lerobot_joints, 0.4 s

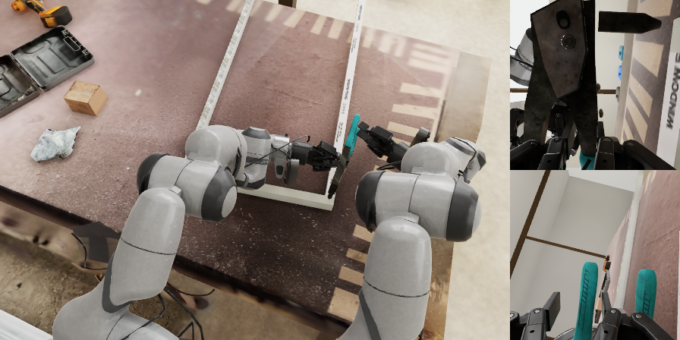R joints 2 47 -27 -105 117 81 -68, 710 -247 190, 56 82 4, 21 -9 -97, 49. L joints -13 61 -6 -80 -95 103 -131, 635 -207 118, -7 -100 -4, -2 5 -100, 28. Camera -115 -31 1220, 53 7 -85, 14 -99 0
{"right_j1.pos": 2.5, "right_j2.pos": 47.4, "right_j3.pos": -27.4, "right_j4.pos": -105.2, "right_j5.pos": 116.6, "right_j6.pos": 80.6, "right_j7.pos": -68.0, "right_grip.pos": 56, "left_j1.pos": -12.9, "left_j2.pos": 60.8, "left_j3.pos": -5.6, "left_j4.pos": -79.7, "left_j5.pos": -94.8, "left_j6.pos": 103.4, "left_j7.pos": -130.8, "left_grip.pos": 32}

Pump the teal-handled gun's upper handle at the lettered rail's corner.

{"right_j1.pos": 3.4, "right_j2.pos": 49.3, "right_j3.pos": -26.4, "right_j4.pos": -102.8, "right_j5.pos": 118.3, "right_j6.pos": 83.4, "right_j7.pos": -69.0, "right_grip.pos": 57, "left_j1.pos": -13.5, "left_j2.pos": 63.7, "left_j3.pos": -5.4, "left_j4.pos": -76.0, "left_j5.pos": -94.1, "left_j6.pos": 103.6, "left_j7.pos": -130.1, "left_grip.pos": 0}
